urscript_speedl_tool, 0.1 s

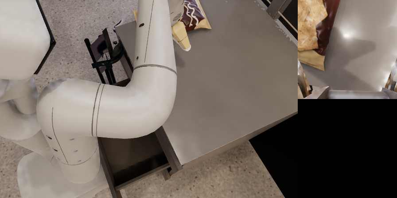R 74 594 505, 16 99 4, 66 -8 -74, 158. Camera 684, 0 91 41, 100 0 0

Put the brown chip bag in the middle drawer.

speedl(in_tool([0.057, -0.022, 0.001, -0.06, 0.05, 0.15]), a=5)
rq_move(7)
